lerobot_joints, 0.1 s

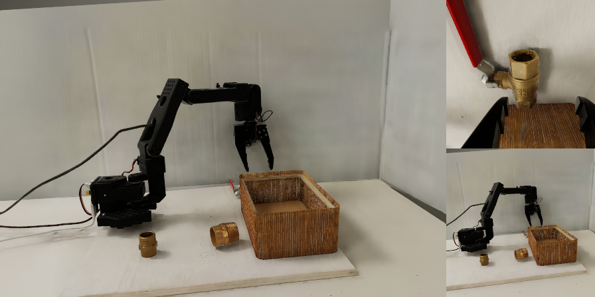R joints -30 31 -29 88 -24, 225 115 62, -1 -4 -100, 100 5 -1, 41. Camera 150 -634 272, 1 98 -22, 100 -3 -6
{"j1.pos": -30.0, "j2.pos": 31.0, "j3.pos": -29.0, "j4.pos": 88.3, "j5.pos": -23.8, "grip.pos": 36}

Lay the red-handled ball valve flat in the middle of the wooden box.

{"j1.pos": -31.4, "j2.pos": 30.8, "j3.pos": -28.4, "j4.pos": 86.8, "j5.pos": -23.7, "grip.pos": 35}
